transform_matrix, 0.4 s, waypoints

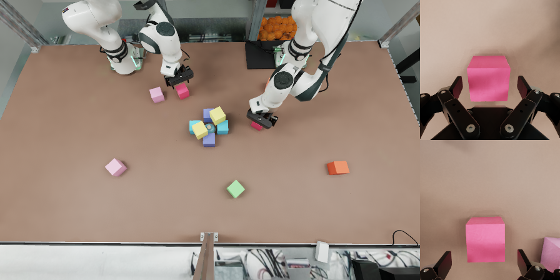R 199 -154 82, 0 0 -100, 45 -89 0, 88. L 411 281 46, -1 -1 -100, -57 -82 1, 88. Camera 830 28 935, -33 -2 -94, 0 100 -2
right matrix: 0.893 0.450 -0.001 0.199 0.450 -0.893 -0.003 -0.154 -0.002 0.002 -1.000 0.082; gripper: 0.088
left matrix: 0.823 -0.567 -0.010 0.411 -0.568 -0.823 -0.006 0.281 -0.005 0.011 -1.000 0.046; gripper: 0.088

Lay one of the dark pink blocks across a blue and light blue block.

right matrix: 0.893 0.450 -0.001 0.199 0.450 -0.893 -0.003 -0.155 -0.002 0.003 -1.000 0.082
left matrix: 0.828 -0.561 0.000 0.417 -0.561 -0.828 0.003 0.280 -0.001 -0.002 -1.000 0.036; gripper: 0.048
